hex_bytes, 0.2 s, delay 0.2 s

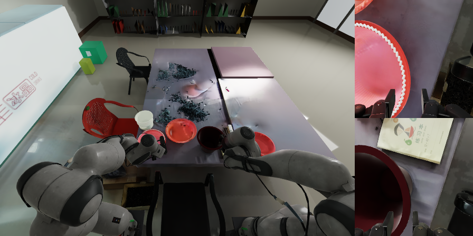R 304 903 515, -9 94 32, 24 33 -91, 30. L -174 964 503, -7 95 30, 27 31 -91, 40. Camera 1096, 0 76 66, 100 0 0

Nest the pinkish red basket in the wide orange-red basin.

800800800800800800AA98008008008008008008C0
